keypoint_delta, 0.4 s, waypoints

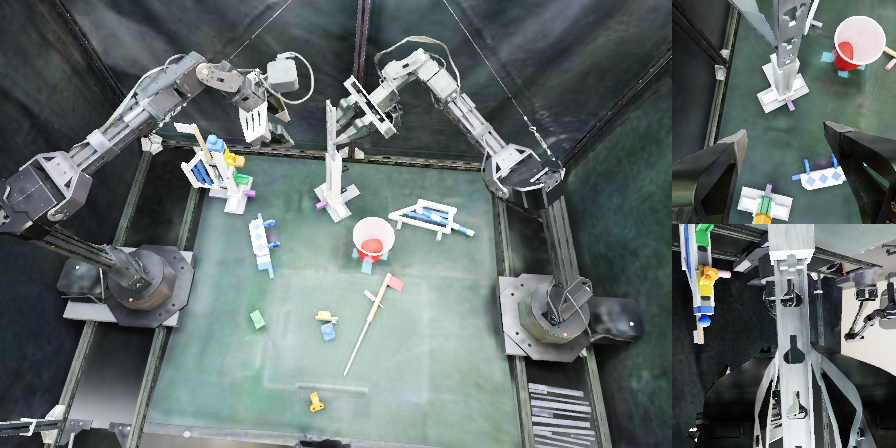R 6 682 516, -75 50 -44, 50 0 -86, 24. L -89 654 509, 56 82 9, 15 0 -99, 60. Camera 984, 1 91 42, 100 -1 0

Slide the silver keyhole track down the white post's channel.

R500503498512500481488500522 L500500500501500495499500504
